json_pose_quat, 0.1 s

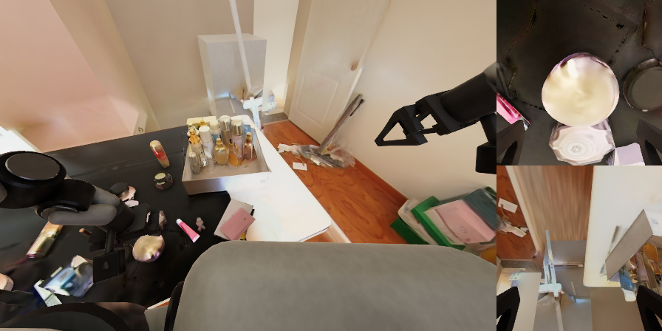R 350 -250 313, 42 19 -89, -41 91 0, 89. L 212 338 84, -1 0 -100, -34 94 1, 85. Base. Camera 62 60 508, 70 1 -71, 2 -100 1
{"right": {"position": [0.350, -0.250, 0.313], "rotation": [0.231, -0.206, 0.950, 0.049], "gripper": 0.089}, "left": {"position": [0.212, 0.338, 0.084], "rotation": [0.004, 0.170, -0.985, -0.002], "gripper": 0.085}, "base": [0.000, 0.000, 0.000]}

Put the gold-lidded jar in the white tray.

{"left": {"position": [0.207, 0.338, 0.081], "rotation": [0.005, 0.170, -0.985, -0.004], "gripper": 0.086}}
